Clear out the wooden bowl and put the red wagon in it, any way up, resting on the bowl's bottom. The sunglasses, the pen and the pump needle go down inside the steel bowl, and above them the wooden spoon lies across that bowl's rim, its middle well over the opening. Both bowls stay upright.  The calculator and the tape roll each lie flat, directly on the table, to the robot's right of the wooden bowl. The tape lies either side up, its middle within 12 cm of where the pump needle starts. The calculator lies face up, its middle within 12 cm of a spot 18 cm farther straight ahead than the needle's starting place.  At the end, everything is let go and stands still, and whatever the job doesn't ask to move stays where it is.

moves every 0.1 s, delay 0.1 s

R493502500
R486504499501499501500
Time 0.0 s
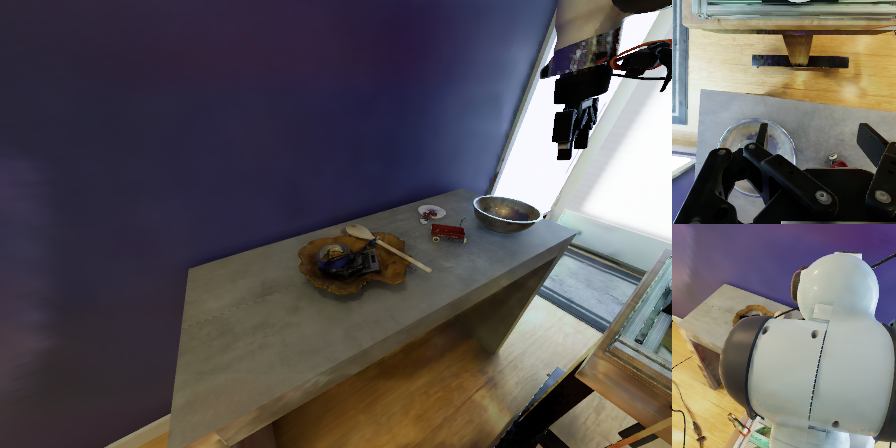C532 R635539376524595483417512446088e685427300

R466511498502497503490
R448516496503496504490
R429522494503494505484
R417526494503494506491
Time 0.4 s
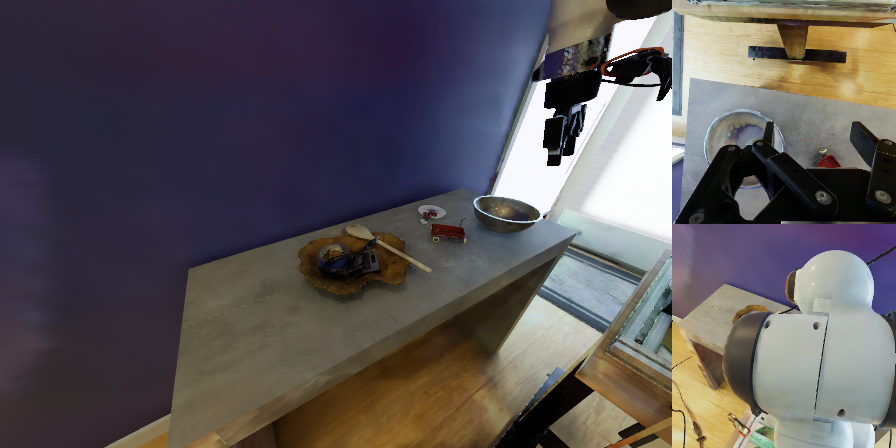C532 R627542375522597486419511443076e683426303

R410528495503494507484
R407529496503494507491
R406530496502494507485
R406530496501493507491
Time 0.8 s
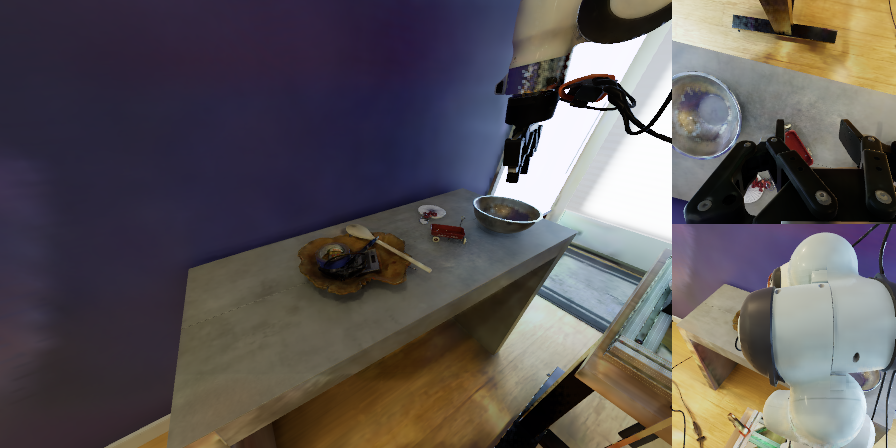C532 R602550373516598493424508436058e674425313

R406531497501493507484
R406531499502493507491
R406531500502493507485
R407531499502493507491
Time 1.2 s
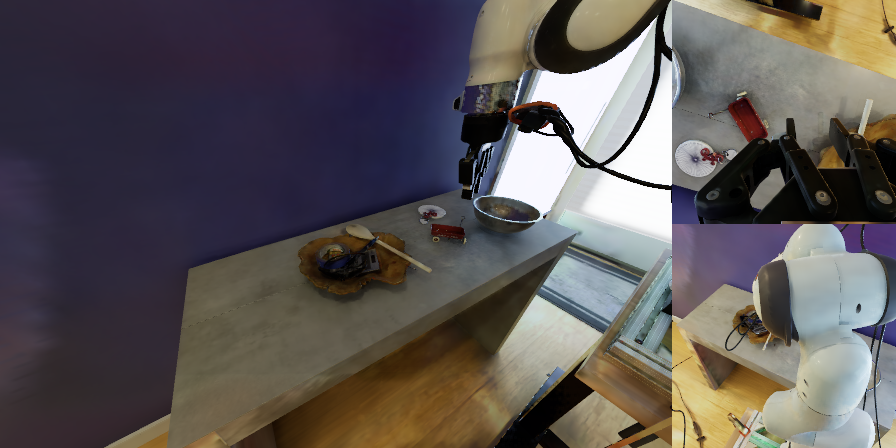C532 R576558370508600497429504429039e660428326

R416528500502494506486
R425525500502495505492
R443519502501496504495
R457513503501498503500
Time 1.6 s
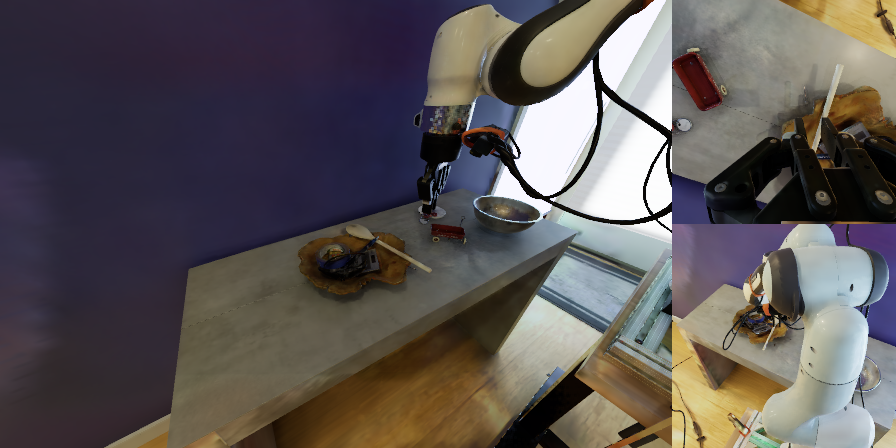C532 R554566368502600499435501424023e647434337

R473507505
R484502505
R490500504
R493498504
